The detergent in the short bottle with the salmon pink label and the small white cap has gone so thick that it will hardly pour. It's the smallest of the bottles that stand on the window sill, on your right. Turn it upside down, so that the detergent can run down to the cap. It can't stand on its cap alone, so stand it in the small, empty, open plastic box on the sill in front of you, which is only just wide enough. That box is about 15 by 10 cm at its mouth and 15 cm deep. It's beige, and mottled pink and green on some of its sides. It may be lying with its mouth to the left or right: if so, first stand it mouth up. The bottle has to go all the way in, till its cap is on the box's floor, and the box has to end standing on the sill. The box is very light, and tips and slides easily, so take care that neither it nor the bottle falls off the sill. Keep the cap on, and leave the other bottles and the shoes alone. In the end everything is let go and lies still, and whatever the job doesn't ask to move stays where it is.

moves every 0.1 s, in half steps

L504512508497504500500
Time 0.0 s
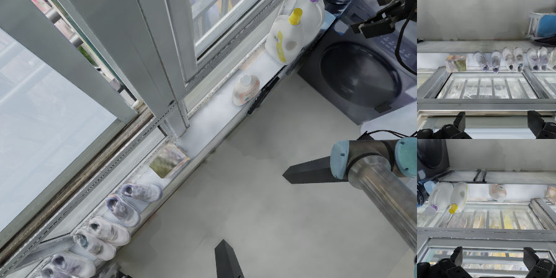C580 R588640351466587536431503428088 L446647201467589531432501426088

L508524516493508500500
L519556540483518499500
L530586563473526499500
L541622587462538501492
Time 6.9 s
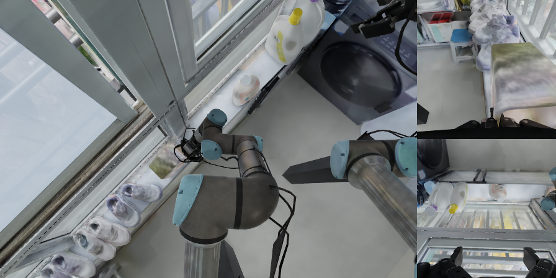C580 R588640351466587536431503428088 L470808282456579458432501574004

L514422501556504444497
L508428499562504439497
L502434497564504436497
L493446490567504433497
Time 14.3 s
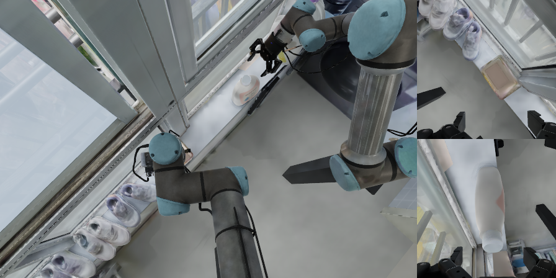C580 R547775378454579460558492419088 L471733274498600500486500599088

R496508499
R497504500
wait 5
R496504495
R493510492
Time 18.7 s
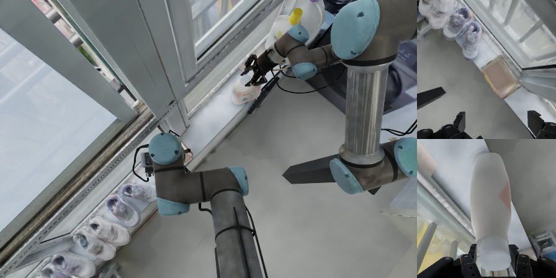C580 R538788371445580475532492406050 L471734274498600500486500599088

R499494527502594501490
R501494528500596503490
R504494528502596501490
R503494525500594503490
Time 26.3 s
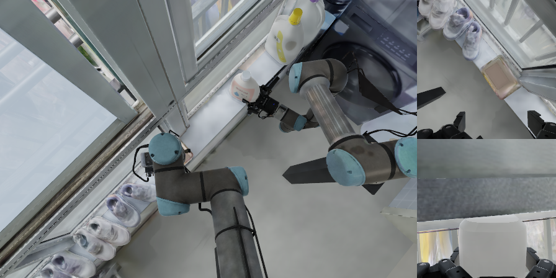C580 R543823372415500553447493416088 L471734274498600500486500599088

R488498509
R492498507500500500460
R494498505500500500460
R496496505500500500460
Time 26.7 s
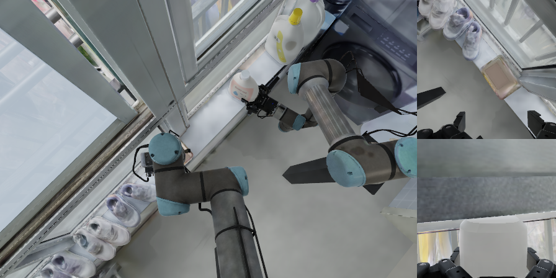C580 R542823373415501553447493416083 L471734274498600500486500599088

R498496503
R498496503500500500460
R499498502500500500460
R499498502500500500460
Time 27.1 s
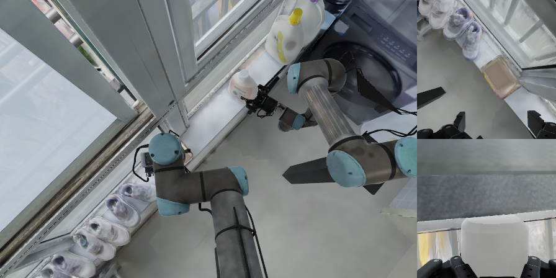C580 R542823373415501553447493416069 L471734274498600500486500599088

R500500500500500500460
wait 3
R501494498
R501488498
R499468494
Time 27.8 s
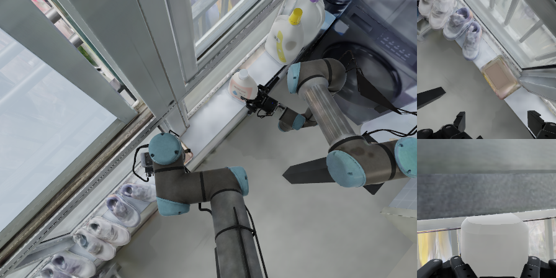C580 R542822373415501553447493416069 L471734274498600500486500599088

R500450490
R496428479504500498490
R493412470508500496490
R486406459523498487490
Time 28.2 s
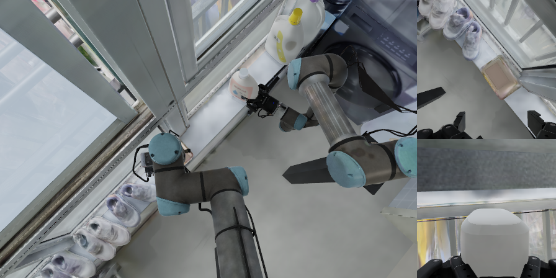C580 R542815371415501553447494416069 L471734274498600500486500599088

R482404451536498480490
R473410446554496469490
R468416443569494460490
R462422441578492454490
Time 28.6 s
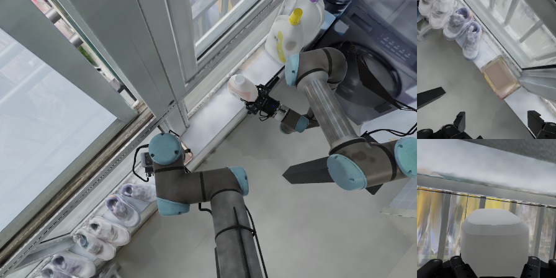C580 R539804365415500552449517416069 L471734274498600500486500599088

R459424438583490451490
R456424436589488450490
R454424435591488451490
R453424433592486452490
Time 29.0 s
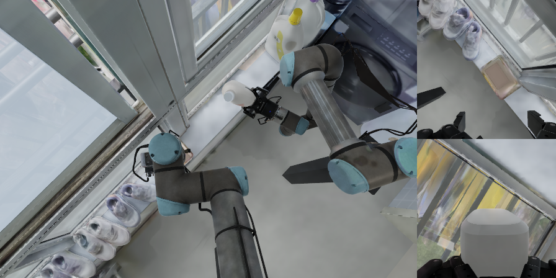C580 R534795357412500548460556427069 L471734274498600500486500599088

R453424431592484452490
R453424431593484455490
R453426431594482456490
R453426431595482459490
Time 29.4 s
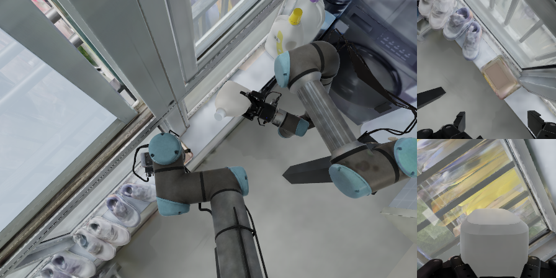C580 R528786349409500542478586453069 L471734274498600500486500599088

R453428431596480461490
R451428429597478463490
R451430429597478466490
R451432429597478469490
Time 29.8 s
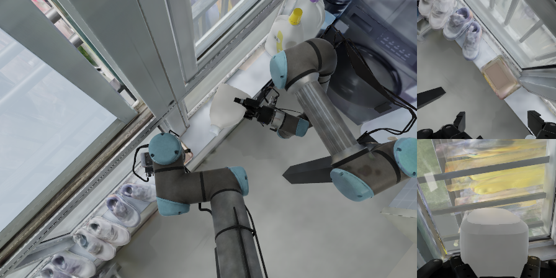C580 R522777341406499533496599490069 L471734274498600500486500599088

R451434429599478473490
R453436431600476476490 L507498508
R453438431600476479490 L512498514
R453438431600476481490 L527496534
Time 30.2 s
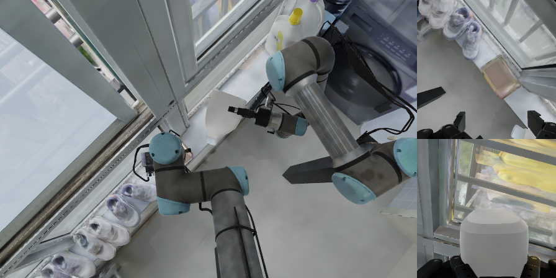C580 R516769333403498523505595531069 L472733275498600500486500599088

R453440431601476484490 L541494552
R453442431601476490490 L559492571
R453444431602474493490 L572490586
R454448429602474495490 L581488598
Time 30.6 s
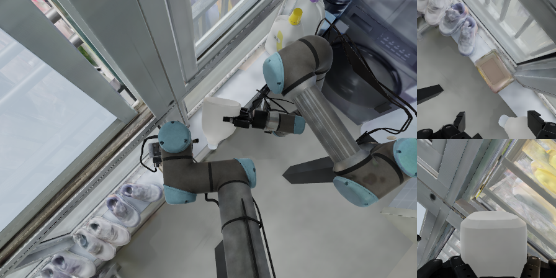C580 R511762324401496512505573568069 L478732282498600500486500599088

R454450429601474497490 L586488604
R454452429603474501490 L589488607
R453456431600474504490 L591488608
R454460435595476508490 L586488602
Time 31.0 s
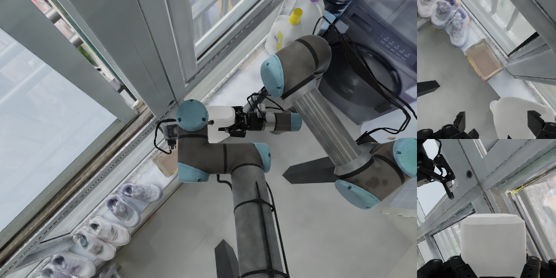C580 R505756316400494499496538592069 L488731295498600500486500599088

R458466440589478508490 L581490595
R467474452572482508490 L565492576
R474480462555486507490 L550494559
R484488475536490505490 L533496538
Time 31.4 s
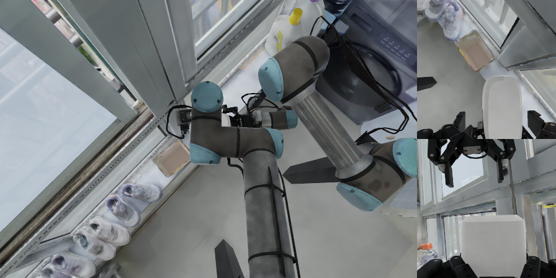C580 R501753310401493489488507599069 L496729305498600500486500599088

R489492484520494503490 L520498523
R493496492512496501490 L512500514
R497498498 L507502508
L503502502
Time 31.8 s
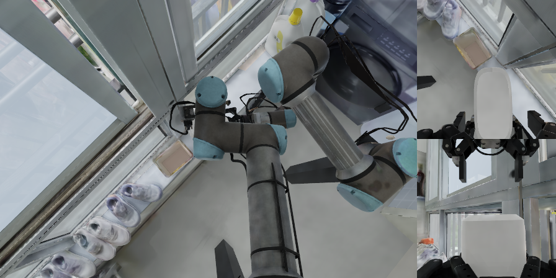C580 R500752308401493486486501599069 L498729307498600500486500599088

hold
hold
hold
hold
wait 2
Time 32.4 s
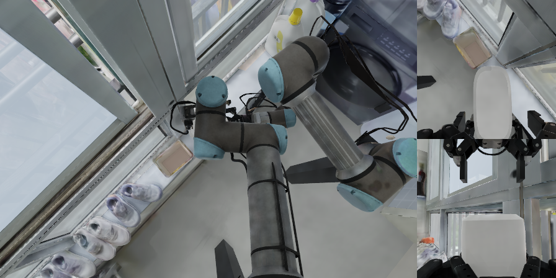C580 R500752308401493486486500599069 L499729307498600499486500599088

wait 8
L499506502
L499512502501500496500
L497528500503500492500
L497544500504498488500
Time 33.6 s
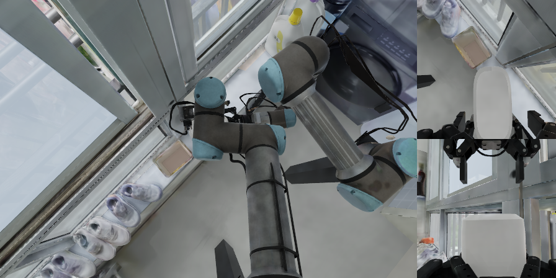C580 R500752308401493486486500599069 L498729307499600500486500599088

L497562498503498487500
L497574498504498485500
L498580499501500488500
L498582499502500491500
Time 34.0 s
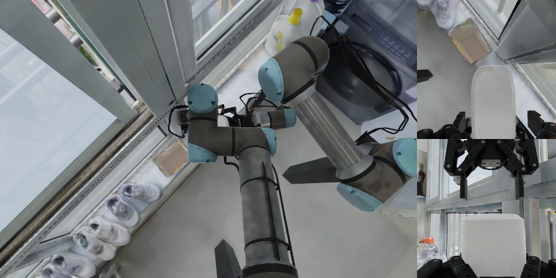C580 R500752308401493486486500599069 L498738307505600502485499599088

L501580498
L503578500
L504570498
L504562498
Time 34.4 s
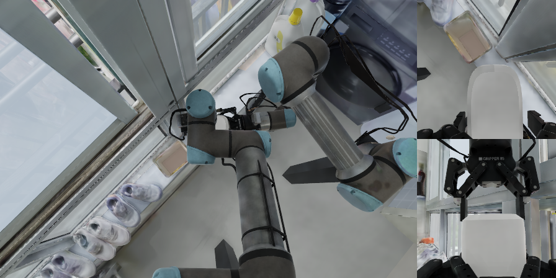C580 R500752308401493486486500599069 L498746307507600503485498599088

L504548498
L504536498
L502524497
L501516498
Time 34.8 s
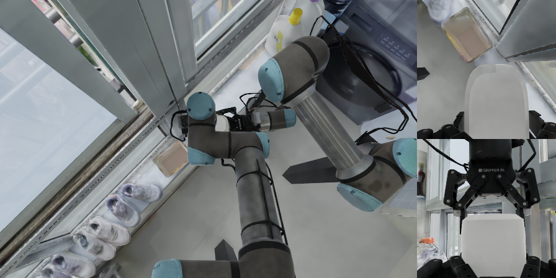C580 R500752308401493486486500599069 L498750307507600503485498599088

L501512498498500499460
L501508498498500499460
L501508498498500499460
L501504498
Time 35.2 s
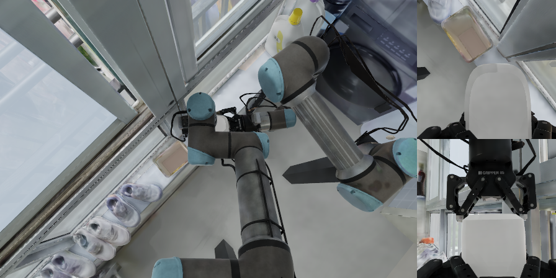C580 R500752308401493486486500599069 L498751307507600502485499599076

L500502500500500500460
L500502500500500500460
L500502500500500500460
L500502500500500500460
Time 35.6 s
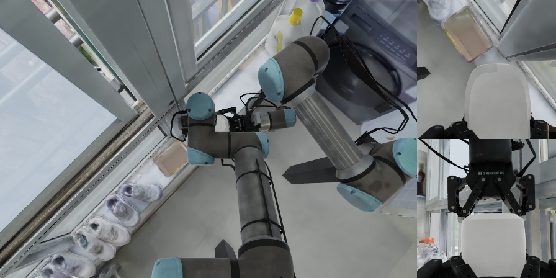C580 R500752308401493486486500599069 L498752307507600502485499599071

hold
hold
R500500500500500500519
R500498500500500500519
R500500500500500500519
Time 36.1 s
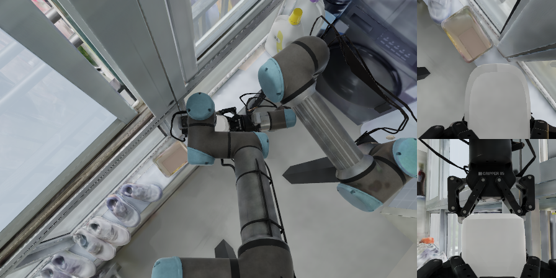C580 R500752308401493486486500599069 L498752307507600502485499599071

R500500500500500500519
R507500500500500500519
R516500502
R539502505
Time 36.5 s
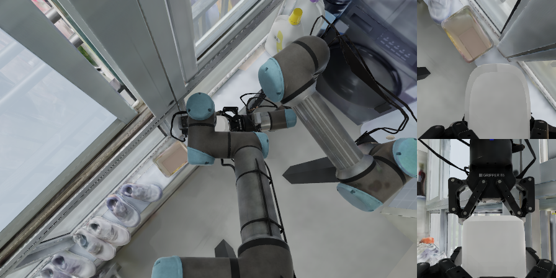C580 R501752308401493486486500599088 L498752307507600502485499599071

R559504508
R584510512 L492496497502496501490
R602514515 L486496492500492503490
R605528521500506497500 L463494479502480504490
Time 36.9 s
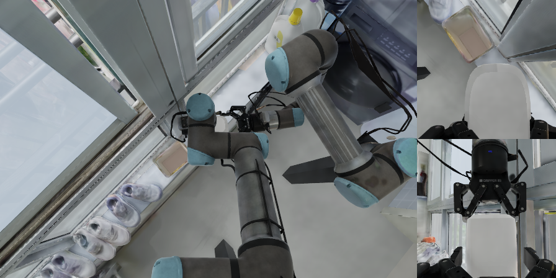C580 R510753310401493486486500599088 L498752306507600502484499599071

R603540524501510496500 L443490469501468506490
R591562530500516493500 L417488454501456508490
R577580534499522492500 L400488443501446508490
R563588536500524490500 L388486436501438511490
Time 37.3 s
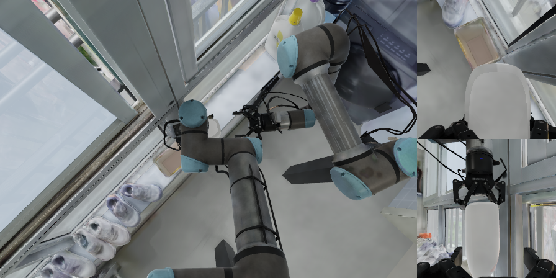C580 R521759313400495492492500600088 L489751302504600503468498595071

R553590536500526490500 L380486433501434511490
R541576529499522492500 L383486435501438511490
R530560523500518493500 L391488439501440508490
R521540516499512494500 L412490450501452508490
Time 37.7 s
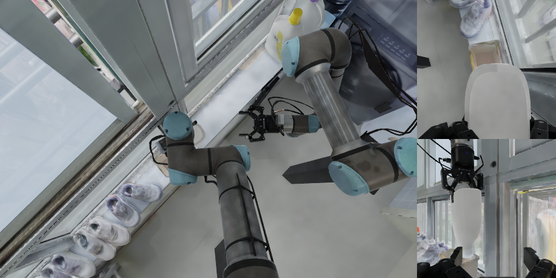C580 R526769317400499501501500600088 L475750294498600504445496583071

R513526510500508497500 L429492461501462506490
R505514506 L454494475502476504490
R502508504 L472496484500486503490
R500504503 L485496491502492501490
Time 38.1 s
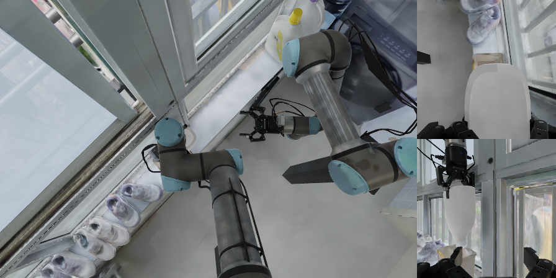C580 R527771318400500503503500600088 L469749290496600504435494576071

L491498495
L494498498
L496498499
hold
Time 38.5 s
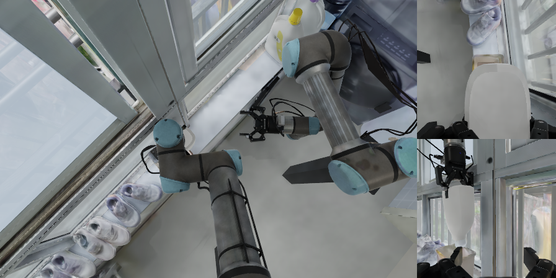C580 R527771318400500504504500600088 L468749290496600504434494575071

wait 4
L498504496
L495508491499502502490
L483520479
L472530468496502505490
L462546461496502505490
L456562456495502504490
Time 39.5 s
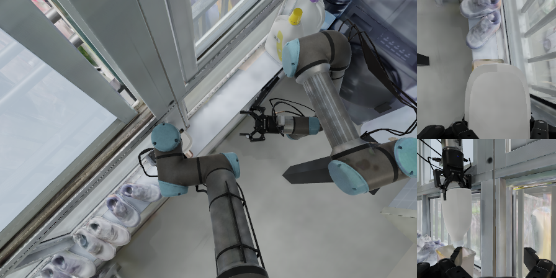C580 R527771318400500504504500600088 L466751287494600504435493575071

L455576463493502502490
L458586473491502498490
L465594486491502495490
L472600496490502493490
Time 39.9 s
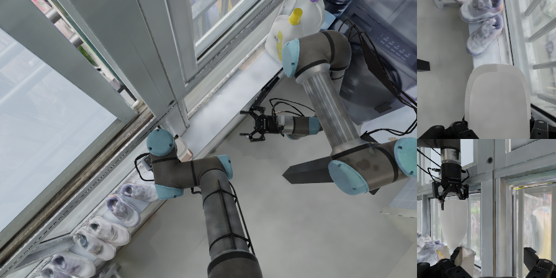C580 R527771318400500504504500600088 L460761283494600501435496576071

L481600505493500492490
L487600507493500492490
L492596507496500495490
L496592505
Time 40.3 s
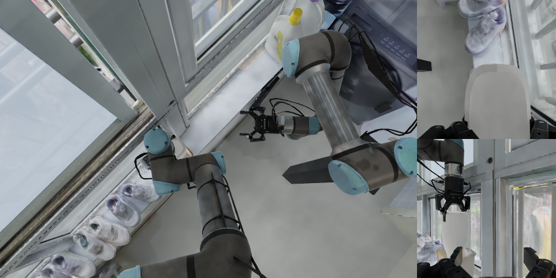C580 R527771318400500504504500600088 L458773283497600498435499576071

L499586502
L500580500
L500572500
L500566500
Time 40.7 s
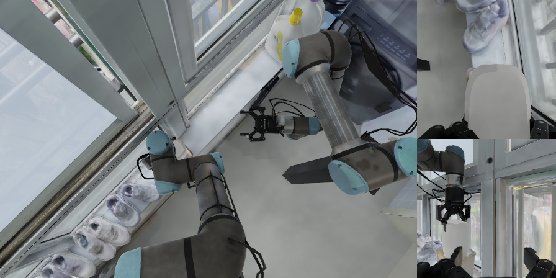C580 R527771318400500504504500600088 L458782284497600498435500576071

L500558500
L502550501
L502540501
L502532501
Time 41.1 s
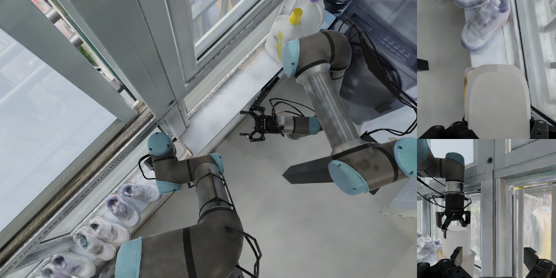C580 R527771318400500504504500600088 L458787284497600498435500576071

L502524501
L502518501
L502514501
L502510501
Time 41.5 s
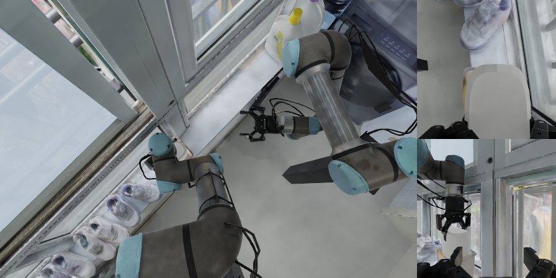C580 R527771318400500504504500600088 L458790284497600498435500576071

L500508500
L501506498
L501504498
hold
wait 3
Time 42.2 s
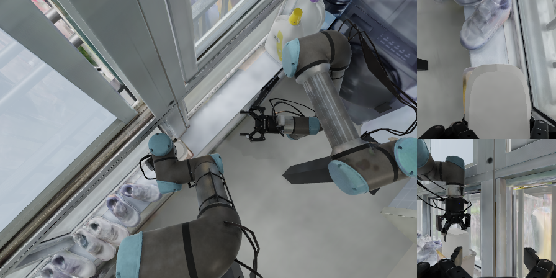C580 R527771318400500504504500600088 L458791284498600498435500576071

hold
hold
L500500500500500500517
L500500500500500500517
L500500500500500500517
